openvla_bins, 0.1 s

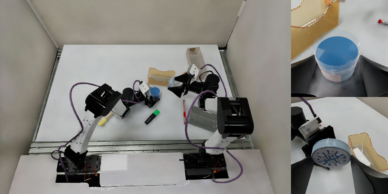R 141 -71 949, -91 -36 22, 42 -77 47, 66. L 56 -20 1093, 88 -38 27, 47 77 -44, 80. Camera 951, 1 -51 -86

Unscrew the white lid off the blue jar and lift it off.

128 128 128 128 128 128 78 120 128 119 126 129 128 254
